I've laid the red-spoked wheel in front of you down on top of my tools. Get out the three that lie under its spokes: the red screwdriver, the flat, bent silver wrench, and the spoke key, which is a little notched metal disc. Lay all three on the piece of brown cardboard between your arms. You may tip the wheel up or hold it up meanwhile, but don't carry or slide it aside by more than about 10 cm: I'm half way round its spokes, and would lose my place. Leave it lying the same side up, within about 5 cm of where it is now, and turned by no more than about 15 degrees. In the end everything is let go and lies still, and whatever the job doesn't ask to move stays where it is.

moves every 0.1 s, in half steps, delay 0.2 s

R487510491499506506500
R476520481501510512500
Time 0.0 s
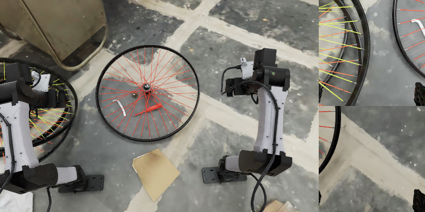C560 R579667365496589545600502506094 L393668353498590544600498508094

R459530469502518520494
R444526462509522527494
R434522461512528534492
R430524462512532538495
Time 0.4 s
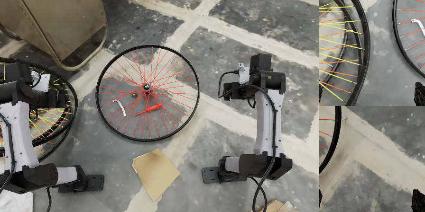C560 R576673361494591542600507500091 L393668353498590544600498508094

R442516478512526534500
R442520480510528535495
R438522479510530537495
R444518482510526533500
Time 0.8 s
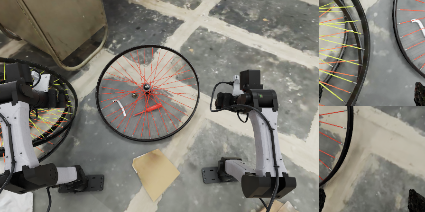C560 R568679353487589545597520488084 L393668353498590544600498508094

R444516478510528535495
R442518478510532537495
R450518480508528533500
R450518480508532533495
